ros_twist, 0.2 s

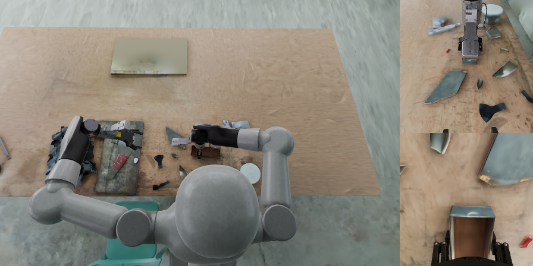R 367 13 25, -1 0 -100, 100 -9 -1, 59. L 392 326 160, -1 -70 -71, -100 2 0, 69. Camera 55 36 1179, 34 -2 -94, -2 -100 2

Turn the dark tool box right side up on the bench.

right_twist: {linear: {x: -0.001, y: 0.003, z: -0.006}, angular: {x: 0.02, y: 0.02, z: -0.01}}
right_gripper: {position: 0.069}
left_twist: {linear: {x: 0.000, y: 0.000, z: 0.000}, angular: {x: 0.00, y: 0.00, z: 0.00}}
left_gripper: {position: 0.069}
